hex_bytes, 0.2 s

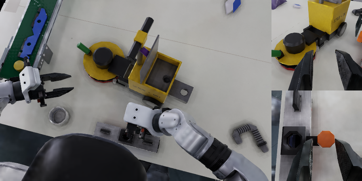R -10 704 112, -63 76 14, 25 3 97, 28. L -177 634 206, 93 26 27, 28 -1 -96, 30. Camera 761, 0 96 28, 100 0 0

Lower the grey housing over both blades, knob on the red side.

7CC7DD6CA82E7BF706A7C800800800800800800A21
